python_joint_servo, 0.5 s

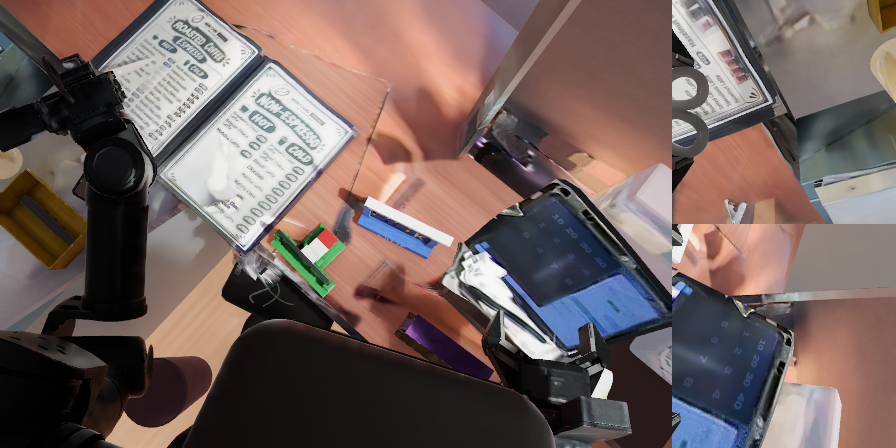R joints 70 -9 -6 -150 -7 4 4, 253 -222 214, 94 17 -28, 17 -98 0, 107. L joints 4 10 19 -107 86 -28 71, 392 531 120, 37 52 -77, 58 52 63, 64. Camera 154 28 853, 19 6 -98, 31 -95 0
right.servo_j([1.228, -0.159, -0.099, -2.610, -0.124, 0.071, 0.073])
right.gripper.move(0.107)
left.servo_j([0.072, 0.177, 0.329, -1.872, 1.496, -0.494, 1.237])
left.gripper.move(0.064)

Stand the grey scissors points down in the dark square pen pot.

left.servo_j([0.518, 0.443, 0.263, -2.108, 1.499, -0.308, 1.008])
left.gripper.move(0.052)
